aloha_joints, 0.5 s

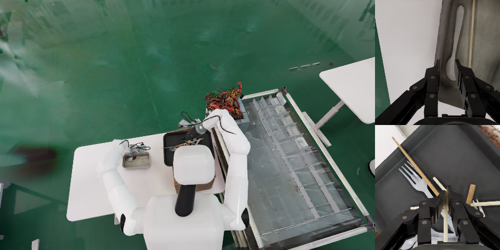R joints 121 -78 -93 31 -57 -79 55, 523 12 351, 9 52 -85, 80 -55 -25, 3. L joints -101 56 108 -38 79 49 -16, 547 388 111, 28 3 -96, -94 -19 -28, 20. Camera -107 -27 1581, 52 0 -85, -3 -100 -2
[-1.769, 0.978, 1.889, -0.657, 1.385, 0.856, -0.274, 0.20, 2.105, -1.369, -1.621, 0.534, -0.996, -1.373, 0.960, 0.03]

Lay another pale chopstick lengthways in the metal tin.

[-1.905, 0.974, 1.831, -0.556, 1.262, 1.107, -0.333, 0.30, 2.150, -1.330, -1.614, 0.595, -0.976, -1.368, 1.091, 0.00]
